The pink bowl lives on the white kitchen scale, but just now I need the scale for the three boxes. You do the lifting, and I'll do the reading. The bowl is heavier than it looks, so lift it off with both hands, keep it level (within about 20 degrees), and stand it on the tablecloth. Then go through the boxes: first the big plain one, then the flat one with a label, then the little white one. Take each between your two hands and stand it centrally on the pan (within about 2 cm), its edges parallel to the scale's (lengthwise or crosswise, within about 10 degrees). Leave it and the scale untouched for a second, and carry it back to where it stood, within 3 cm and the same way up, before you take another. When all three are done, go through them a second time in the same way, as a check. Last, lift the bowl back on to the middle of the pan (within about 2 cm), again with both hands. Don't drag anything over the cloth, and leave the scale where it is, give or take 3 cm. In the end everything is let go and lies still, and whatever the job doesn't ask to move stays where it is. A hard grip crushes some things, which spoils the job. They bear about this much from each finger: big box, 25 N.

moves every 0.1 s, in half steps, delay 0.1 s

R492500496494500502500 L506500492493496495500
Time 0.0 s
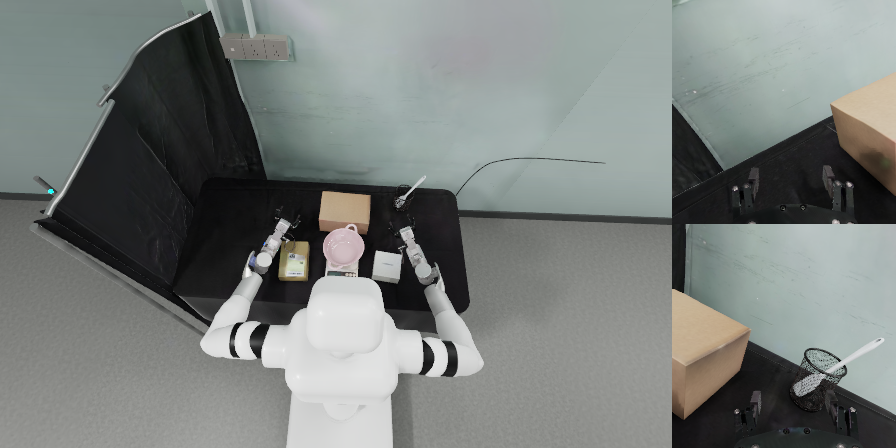C560 R575810437476513596590467527071e608782297 L460811446534511594588531465072e415781311

R484500493488500507500 L513500484487494490500
R474498488482498513495 L524496472482490484494
R467500483476498515495 L526496465476488481494
R463496481474498516493 L533496459472488479492
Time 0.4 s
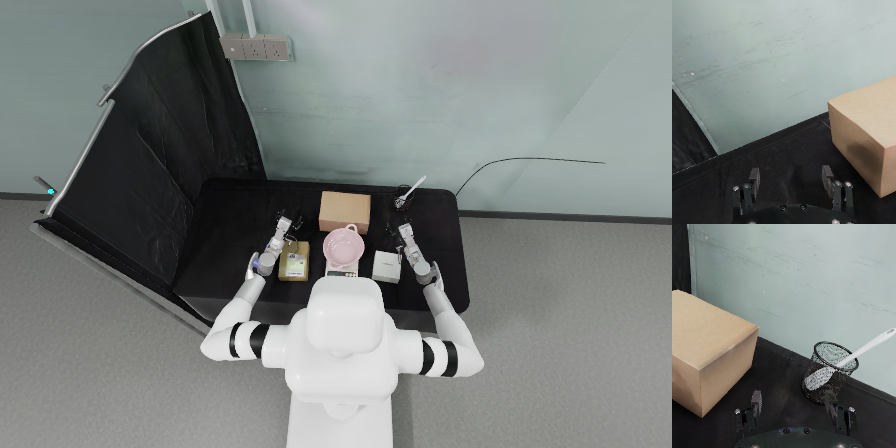C560 R571811435474524594592478531067e608782296 L464811441529521593593518467067e416783307

R462494480474498516495 L531496459472486479495
R462494480474498516493 L535494458474486478493
R461492481474498516495 L535494458474486478495
R461490481474496516493 L537492456474486478493
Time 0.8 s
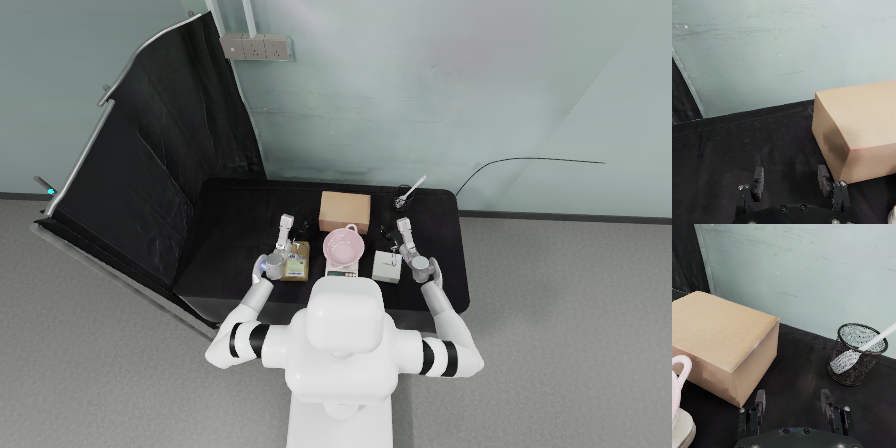C560 R564812431470537588594493534061e608782296 L469811434524535591597500475060e420785302

R461486481474498516495 L537492456474486478500
R461488481474498516493 L538494455474486478494
R458486481477498516495 L537492456474486478500
R461486481476498515494 L538492455472486476493
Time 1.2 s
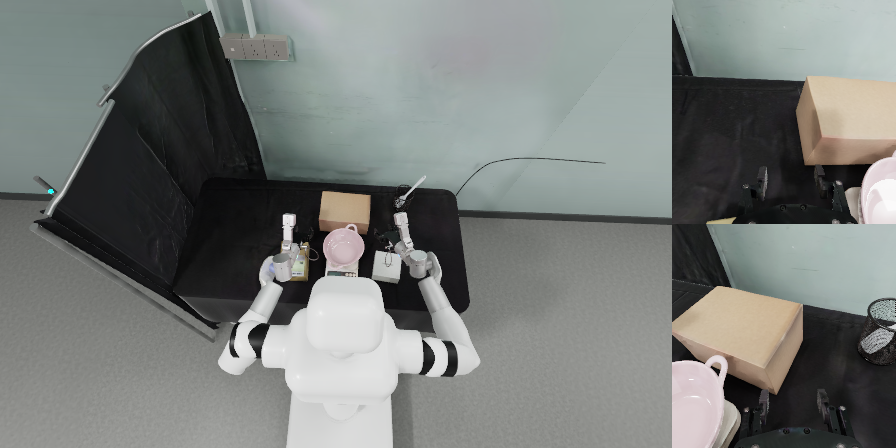C560 R556811426464550578593511536053e606783299 L476811425521550584597481487053e430789298

R459486479474498516500 L538490455472486476495
R458484481476500518493 L540492454474486478493
R458484481476500518495 L541492455474486478495
R459488482477498516493 L541494455474486478493
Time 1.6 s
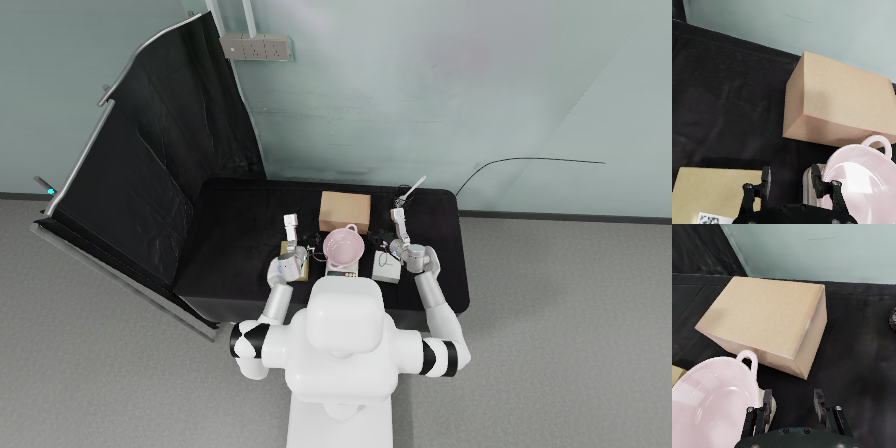C560 R548810420457560567590529532046e601786302 L483810415521563574594466502045e445792294

R466490487480500514495e482502523 L537494464479488481495e548500499
R473496489483500511500e495498519 L528496471483490486500e517500504
R479504491488498505500 L519500479488494492500
R485506494491500505500 L521500485489496491500
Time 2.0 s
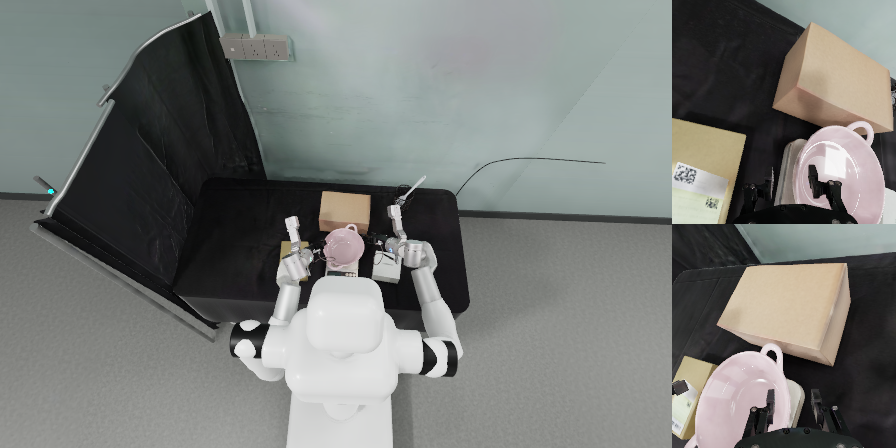C560 R541809417451565558587541528040e597787306 L490810408523571566589457515040e456793293

R483506496492500506500 L518502485491496492500e495500504
R489504496494500505500e520488512 L513504487492496494500e475502508
R489504496493500504500e532482513 L508504491496498498500
R497508497494500499500 L509500492495498497500
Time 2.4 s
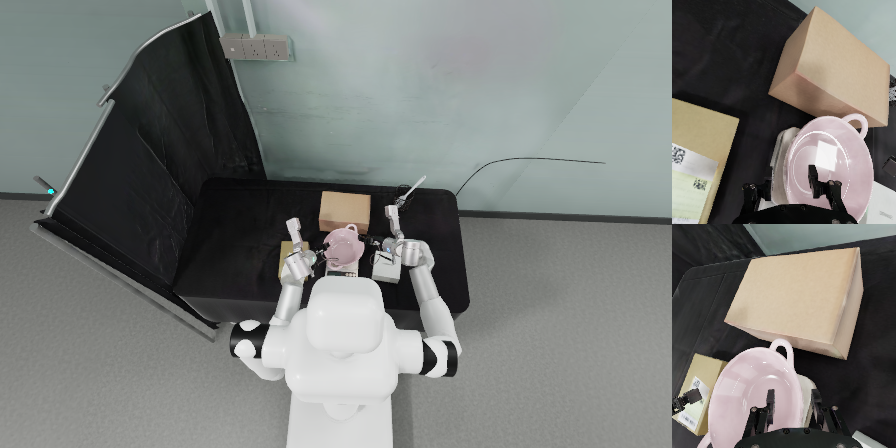C560 R538810416448566554585546525040e596787308 L493811405526574562586453521040e456793294

R493506498494498502500 L512502490493496495500
R490504498495500504500 L512502493495496494500e471502512
R494502499e519488507 L506502495e461502512
Re522488505 L494502499
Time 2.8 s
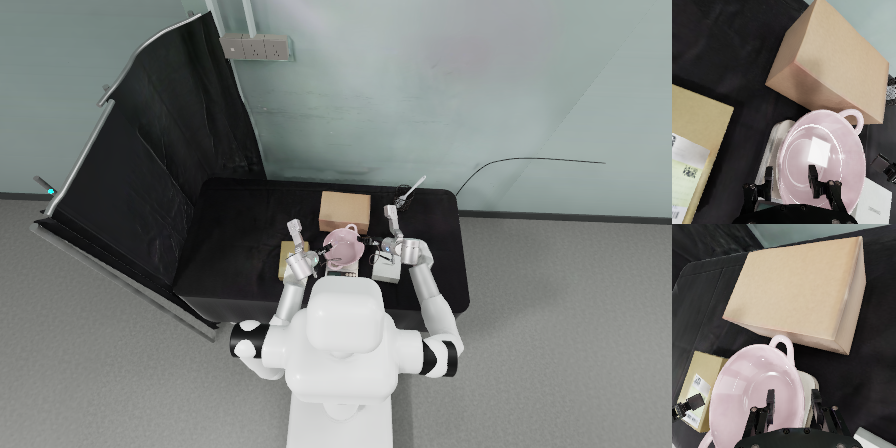C560 R536811415446567552584549524040e598786309 L495811403527575560583451525040e455793294

R506502501
hold
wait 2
R501522504 L504522505
R501544507 L506546510
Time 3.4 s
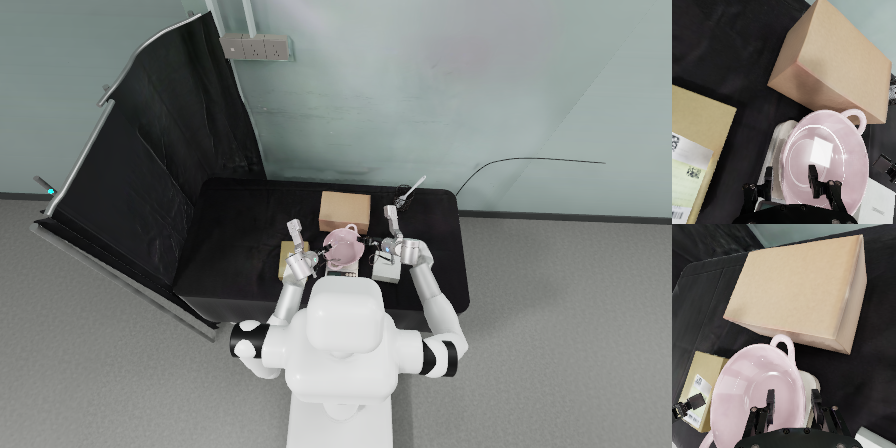C560 R536812415446567552584549524040e600784309 L495812403527575560584451524040e452793295

R501554504499500498493 L506556508498502501493e464500507
R495548504499500498493e521486509 L505552503498502501493e462498508
R494532502497500500488e522484510 L501534504500500503488
R498522501499500498491 L503522503500500503491
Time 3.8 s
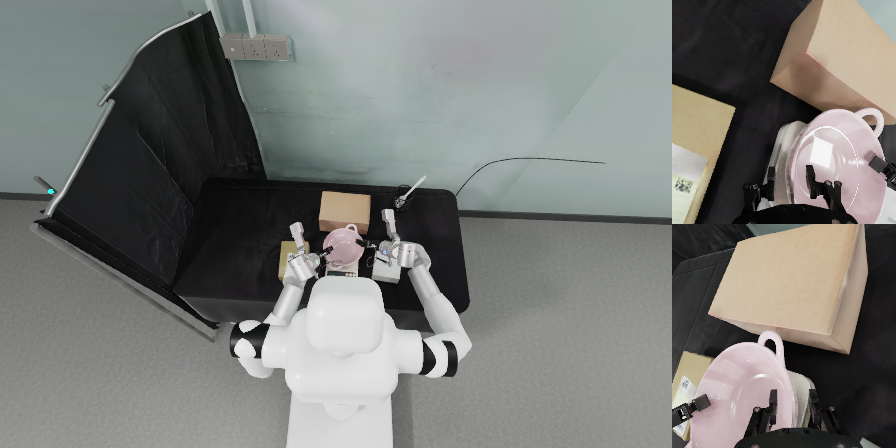C560 R535821416446567551584549524031e602783310 L496822405526576560584451524031e447793296

R500508503500500500470 L503508503500500500469
R500504500500500500474 L500504500500500500473e490500506
R502500499500500500486 L498500501500500500486e490500506
R506502501499500498493 L494502502500500503492
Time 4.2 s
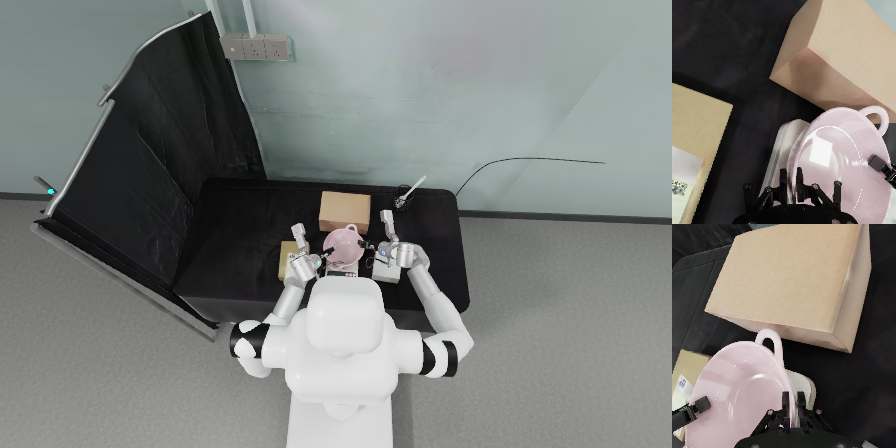C560 R534822417446567551584549525008e603782311 L498822405528575560584451524009e446793296

R506502501499500498493 L494502502500498503492
R506502501500500500493 L494502502500498500492
R506498501 L494496502
R504492502 L493492504
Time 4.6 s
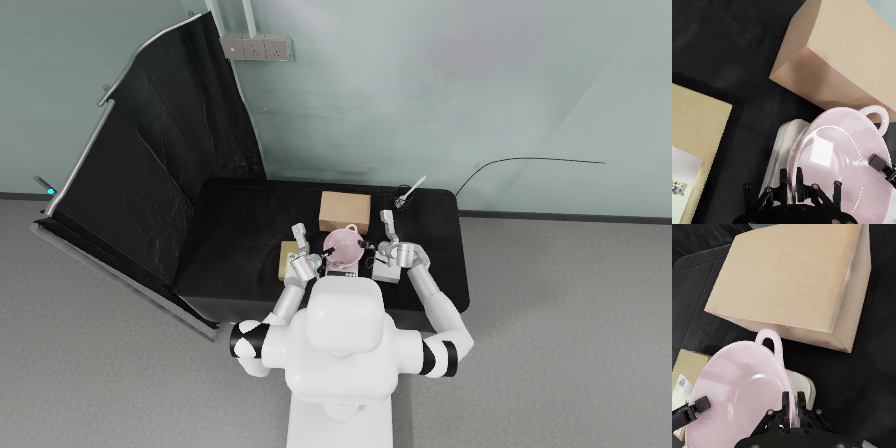C560 R534822416446567551584549525008e603782311 L498822405528576559584451523009e446793297

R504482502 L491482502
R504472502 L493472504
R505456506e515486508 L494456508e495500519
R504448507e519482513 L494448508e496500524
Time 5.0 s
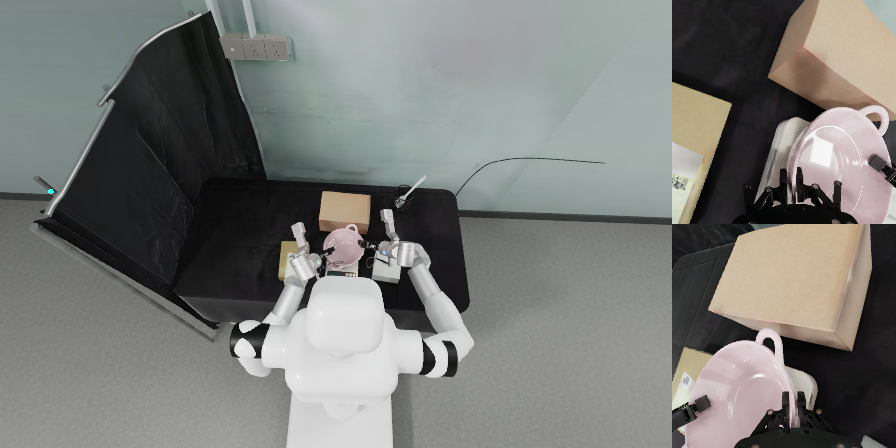C560 R534818415446568550584549524008e604781311 L498819404528576558584451524009e446793298

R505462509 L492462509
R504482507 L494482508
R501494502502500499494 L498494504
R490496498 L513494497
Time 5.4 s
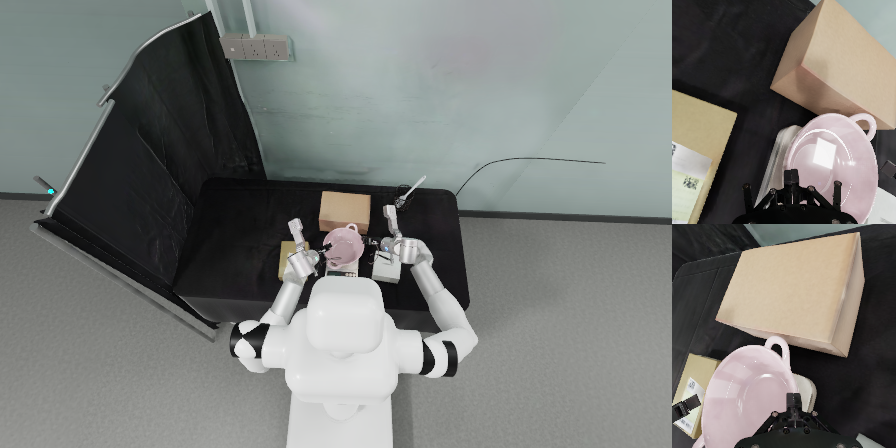C560 R536814417447567552584548524000e606779312 L495815406525576560584452525000e446793300

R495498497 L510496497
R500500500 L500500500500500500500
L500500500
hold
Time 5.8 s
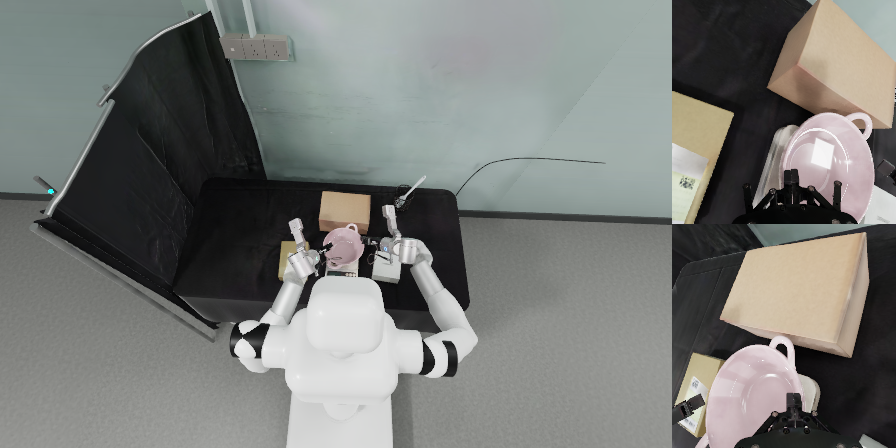C560 R535813417446567551584549525000e606779312 L496814406526576560584452525000e446793300

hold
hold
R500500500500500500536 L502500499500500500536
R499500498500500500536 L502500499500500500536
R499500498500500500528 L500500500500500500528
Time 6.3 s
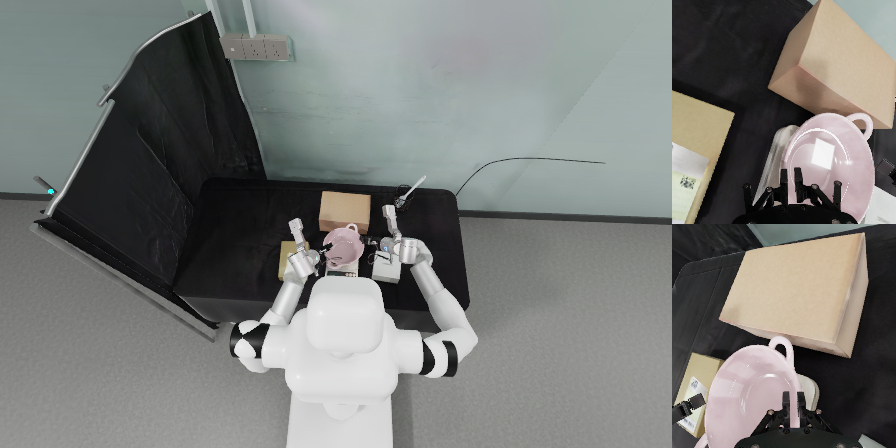C560 R536813417446567551584548525027e606779312 L496814406526576560584452525027e446793300

R500500500500500500509 L500500500500500500509
hold
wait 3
R500510497500504500500 L500512500500504500500
R501522494499506498500 L502522499500508500500
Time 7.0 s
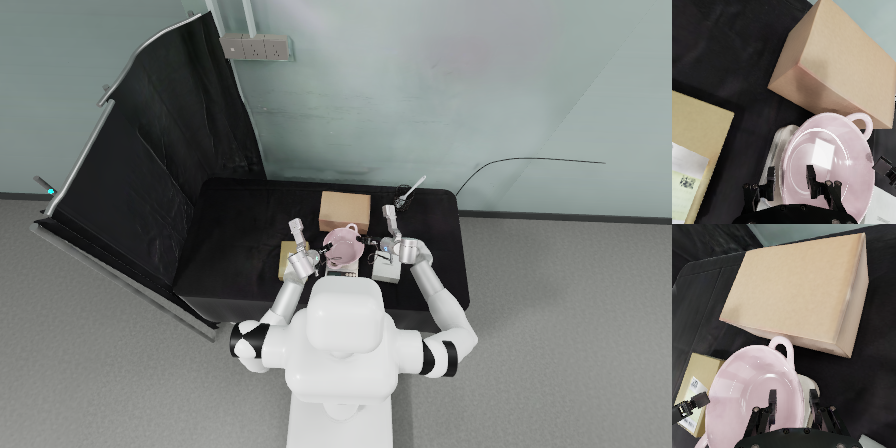C560 R536814417447567552584548524036e606779312 L496814406526576560584452525035e446793300

R496526495 L499530498
R494520499 L497526500
R496518501e508494504 L500522500
R496516501e508492504 L501520502
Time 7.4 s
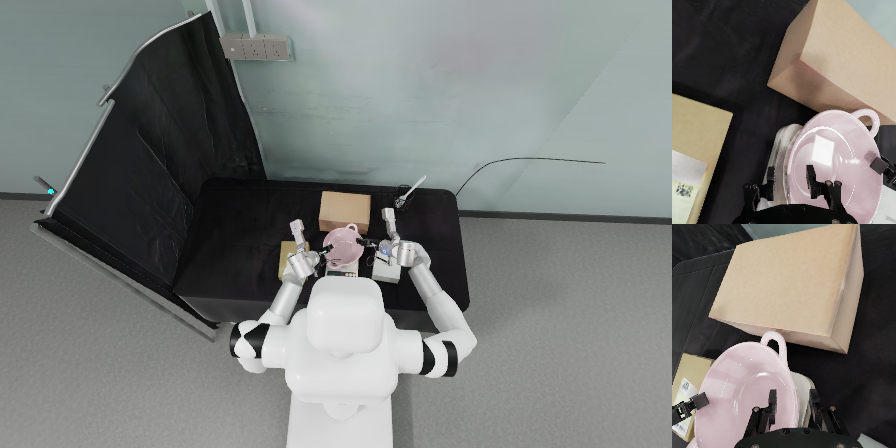C560 R535819416448568552585548522036e606780311 L496819406528575559585452522035e444792299

R497514503 L503520500
R498506504 L502512499
R497506503501500502493 L500512500499500498493
R495508504501500502493 L501516502499500498493
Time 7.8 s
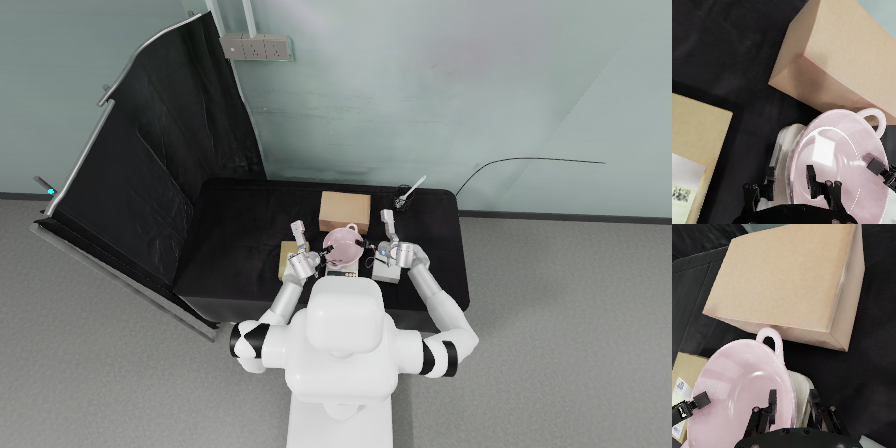C560 R535821417448567552585548522034e606780312 L497821407528575559584451522033e443792299

R497508503500500500495 L500514500500500500495
R497502503 L499506498e488498502
R497498503 L499504498
L499502498
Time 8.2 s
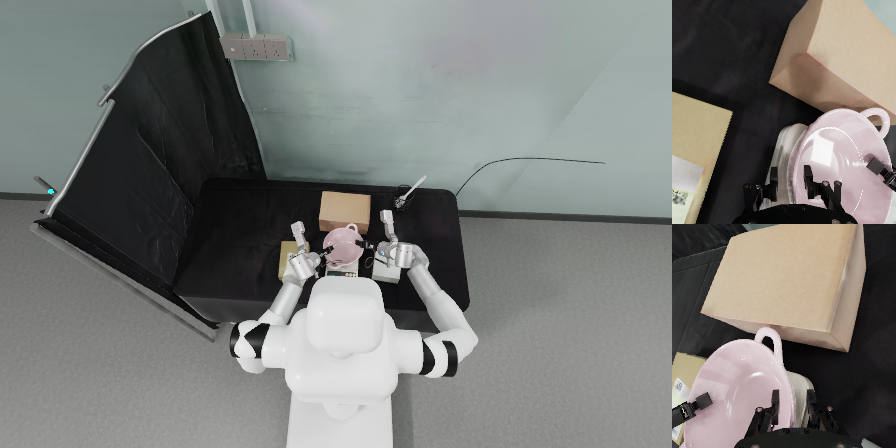C560 R535822417448568552585548522030e606780312 L497823407528575559584451522029e443792299

hold
hold
R500500500500500500471 L500500500500500500471
R500500500500500500471 L500500500500500500471
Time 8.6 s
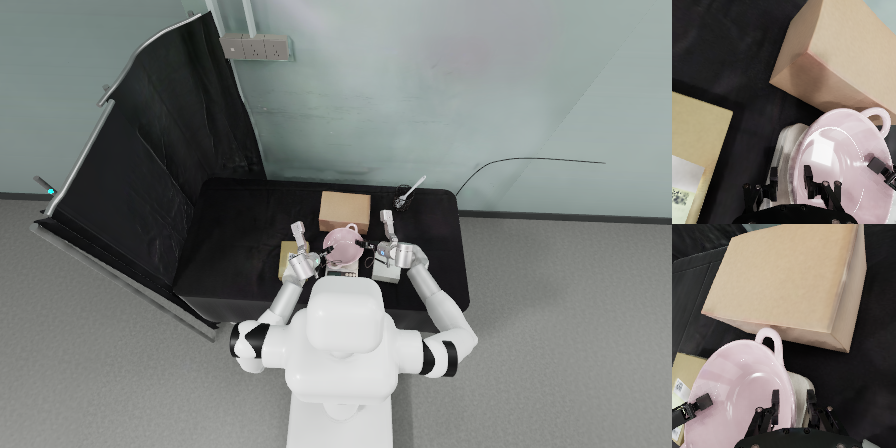C560 R534822417448568552585548522024e606780312 L497823407528575559584451522023e442792300

R500498500500500500483 L500500500500500500483
R501500502500500500493 L497502500498500501492
R501500502500500500493 L497502500498500501492
R501500502500500500493 L497500500500500500492
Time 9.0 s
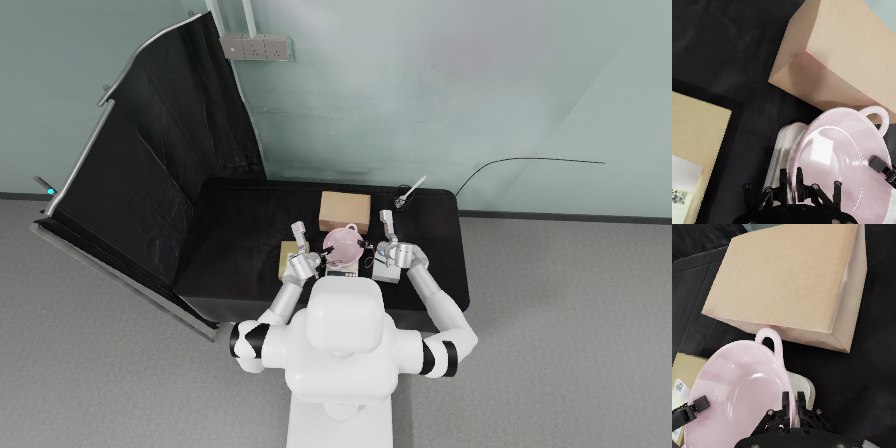C560 R534822417448568552585548522008e606780312 L497822406528576559584451522009e442792300

R500500500 L497500500
L497500503
L498500501
hold
R499500498 L501500502
R496500498 L503500503
R495496497 L504498502
R495494497 L504494502
R493488495 L504488499
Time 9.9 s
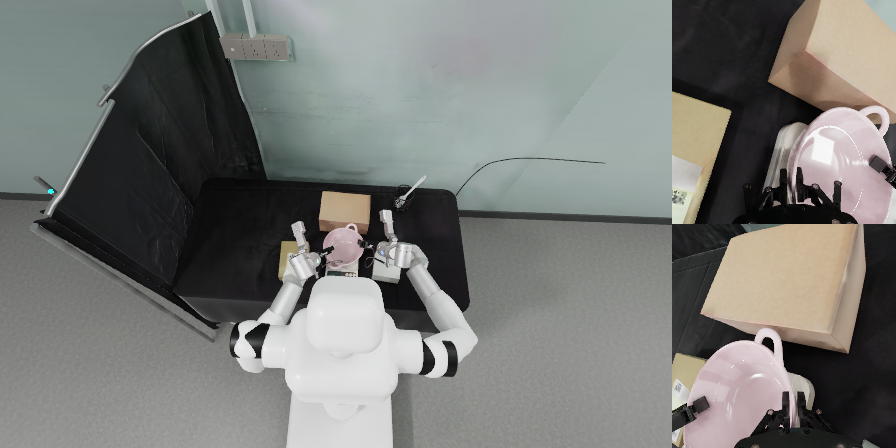C560 R534822417449568553585547522008e606780312 L497822406528576559585451522009e442792300

R493482495 L504484499
R493484498 L503484500
R493490498 L504488502
R493492498 L504492502
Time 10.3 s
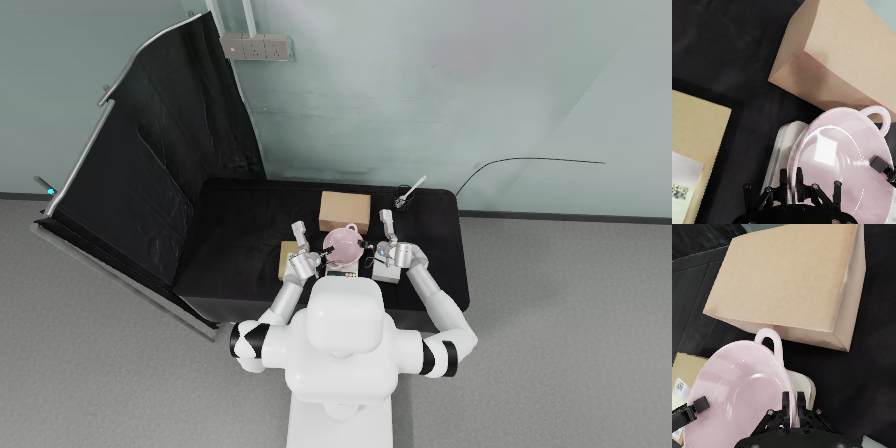C560 R534821416449568552586547522008e606780312 L497821406528576558585452522009e443792300

R494492499 L504492502
R494492499 L503492503
R494492499 L503492503
R494494499 L504494502
R494496499 L504496502
R494496499 L504496502
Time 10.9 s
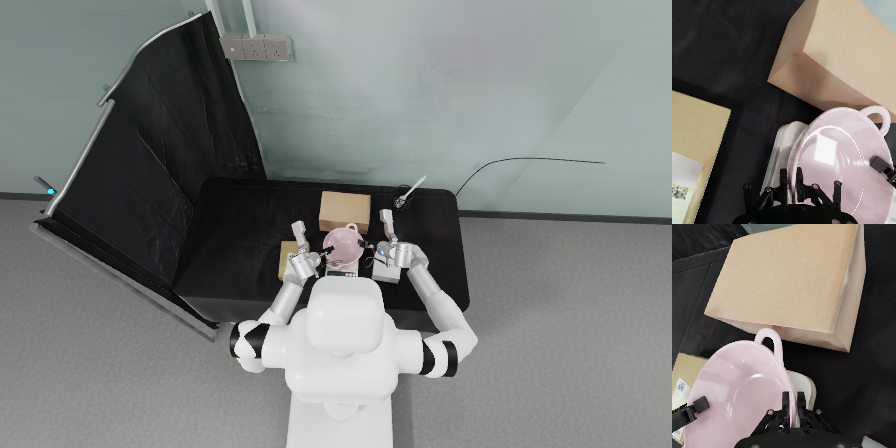C560 R534820416449568553585547522008e606780312 L497821406528576559585452522009e443792300

R496496498 L504496502
R496498498 L504498502
R495498497 L501498502
R495500497
R495500497
R495500497
R495500497
R495500497
R495494497 L503494500
R493490495 L504490499
R492484494 L503484497
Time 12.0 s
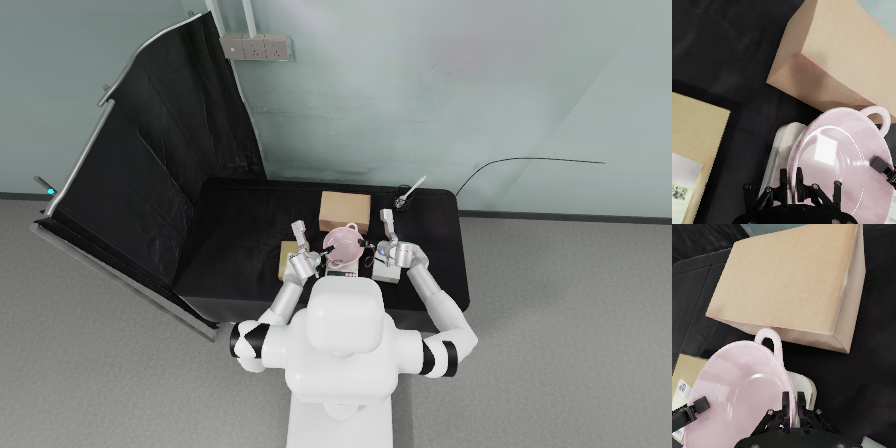C560 R534819417449568553585547522008e606780312 L497820406528576559585452522009e443792300

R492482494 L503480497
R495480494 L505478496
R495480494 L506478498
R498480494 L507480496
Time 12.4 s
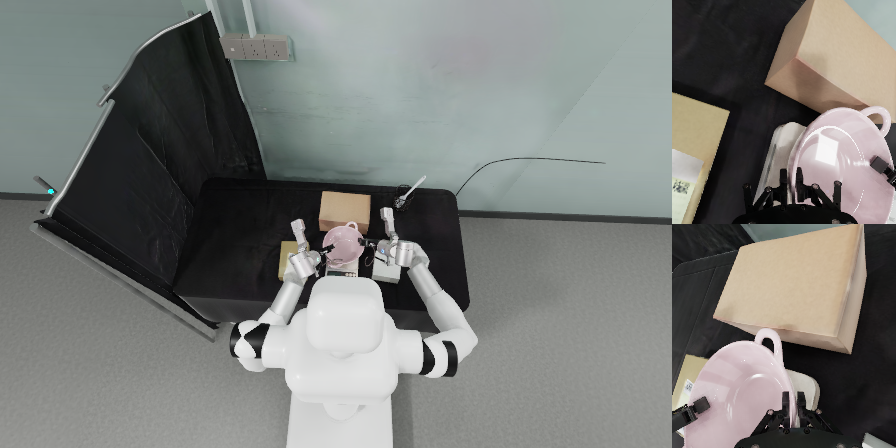C560 R534816416449568553585547522008e606780312 L497817406528576559585452522009e444792301

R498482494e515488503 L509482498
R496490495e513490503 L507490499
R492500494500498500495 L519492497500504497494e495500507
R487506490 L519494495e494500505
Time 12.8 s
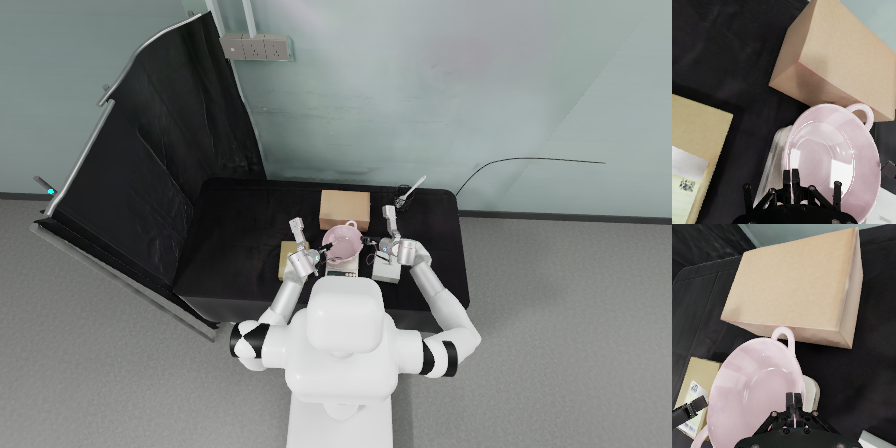C560 R534812416447567553584549523001e608778312 L497814406527576560584451523001e445793301

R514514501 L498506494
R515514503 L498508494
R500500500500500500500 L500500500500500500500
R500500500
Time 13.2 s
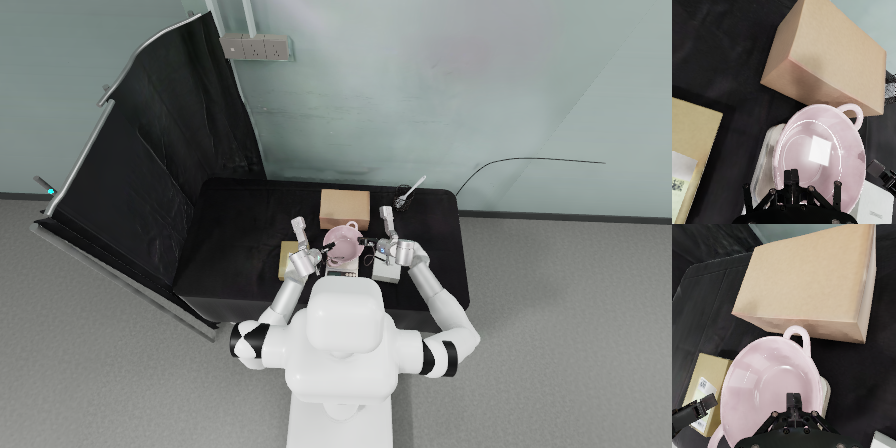C560 R532811415446566552584549524000e608778312 L498813406528575560584451522000e444792302

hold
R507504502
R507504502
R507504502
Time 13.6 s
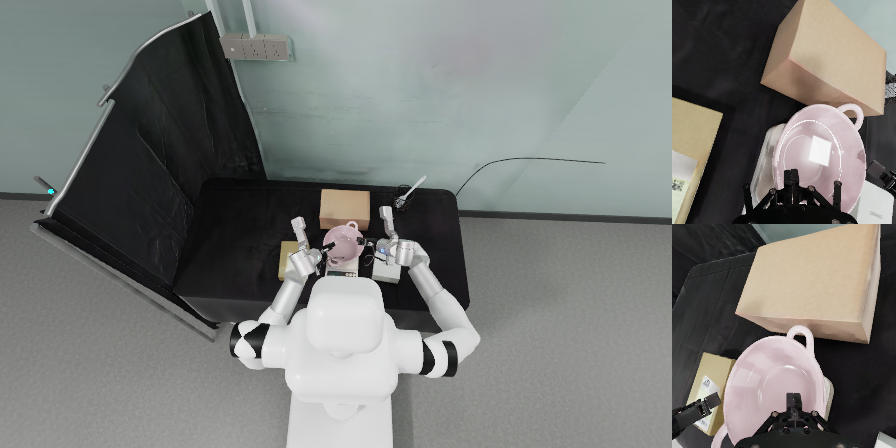C560 R532811415445566552583550524000e608778312 L498813406528575560584451522000e444792302

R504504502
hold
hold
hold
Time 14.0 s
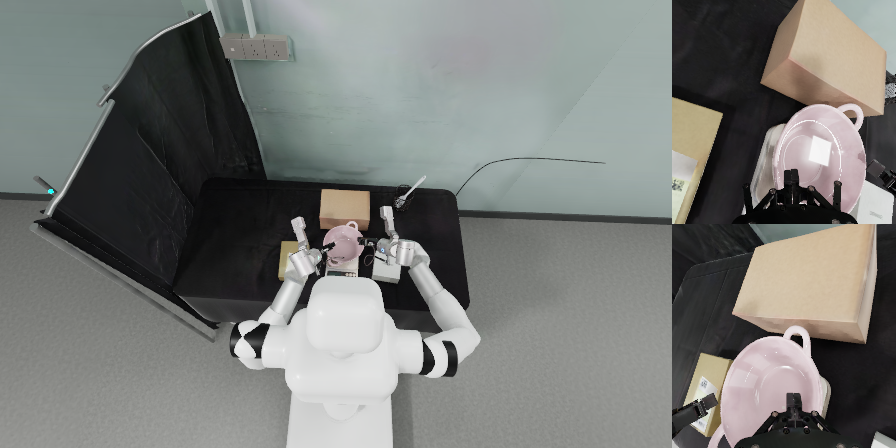C560 R532811415446566552583550524000e608778313 L498813406528575560584451522000e444792303

hold
R523500515499502496536 L488498505498500501536
R545498532499504493536 L476494512497500503536
R534504529499504496528 L477504514500500503528
R510512512500502500509 L491516508501500502509
R493524501 L498530501
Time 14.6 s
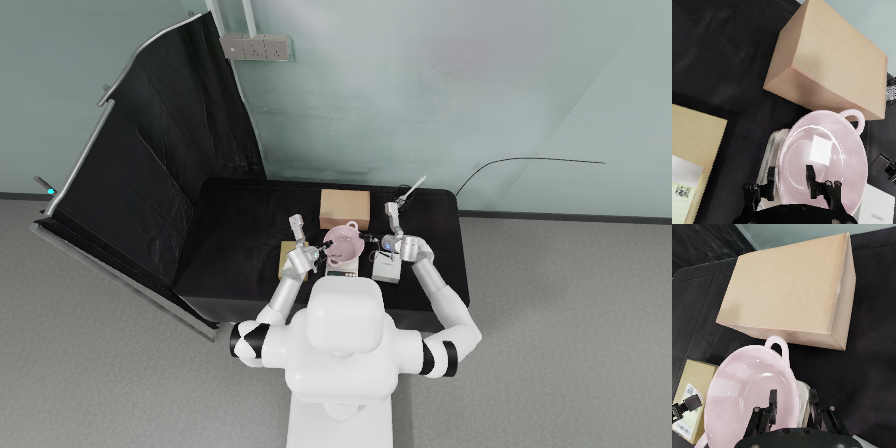C560 R538813419449568553585547522035e609777314 L496812408528575560584451522035e443792304

R490530501e504496502 L501536502
R490538501e501496504 L504544502
R493540504 L504548502
R493528504500500500494 L503538500498500501494
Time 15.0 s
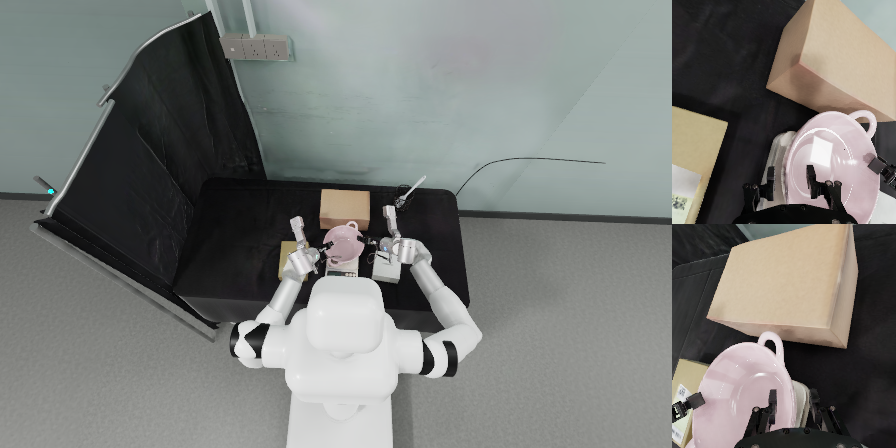C560 R537819420449568553585547522036e609777315 L497818409528575560584451522035e442792303

R491516502500500500494 L502526499498500501494
R494506502500500500488 L502514499498500501488
R496502501500500500488 L500510497498500501488
R496498501501500502488 L499506498498500501488
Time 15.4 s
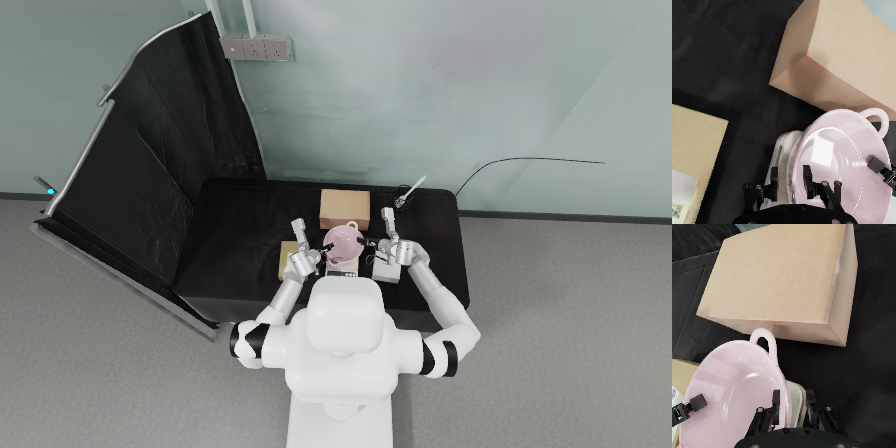C560 R536822420449568553586547521025e608777315 L497822410528575559584451522025e442792303

R498498501501500502488 L499504498498500501488
R498498501500500500490 L499504498498500501490
R500500500500500500492 L500502497500500500492
R503500500500500500494 L499502498500500500494
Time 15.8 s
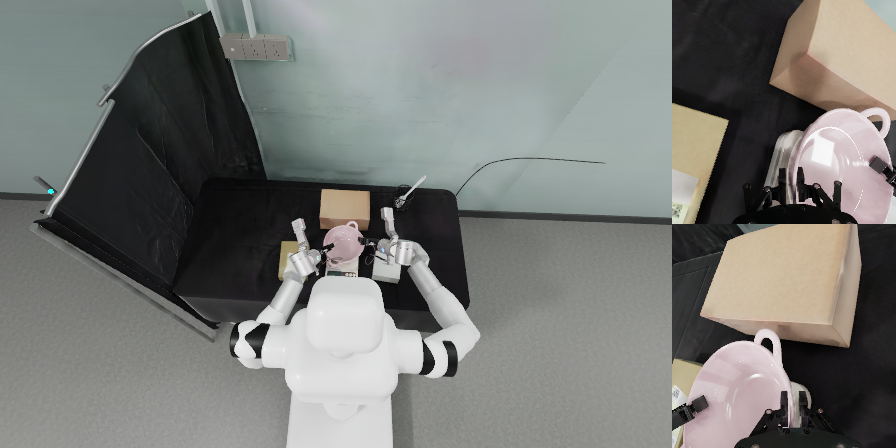C560 R535822420448567553585548522010e607777315 L498822409528576559584451522010e442792303

R506502501499500498495 L496504498498500501495
R504502502500500497495 L496504498498500501495
R504502502500500500495 L496502501498500501495
R505502496500506500504 L494502502500504500504
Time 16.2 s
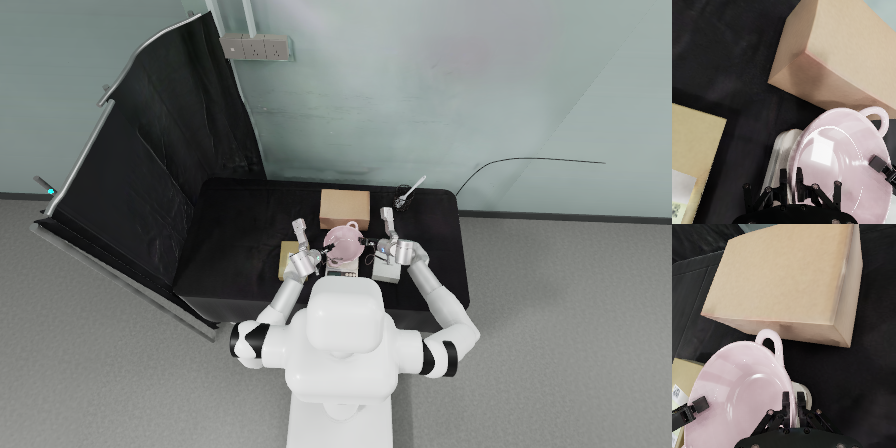C560 R535822420448568553585548522008e607778315 L498822409529576559585451522009e442792303

R506500492500512500500 L494502505500510500500
R506500482500522500500 L493502511500520503500
R506500476500530500500 L491500518500526503500
R504500471500534500500 L491500521501532502500
